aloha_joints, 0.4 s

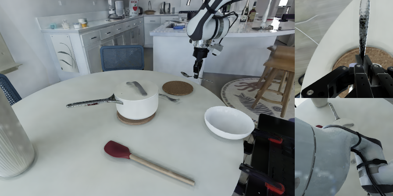R joints -19 31 -16 -109 14 141 -51, 529 -350 89, 2 0 -100, -12 99 0, 8. Camera 281 493 445, 50 -70 -51, -82 -57 -2
[-0.326, 0.549, -0.274, -1.908, 0.249, 2.455, -0.882, 0.09]

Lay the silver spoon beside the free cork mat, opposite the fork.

[-0.409, 0.967, -0.310, -1.288, 0.318, 2.210, -0.516, 0.00]
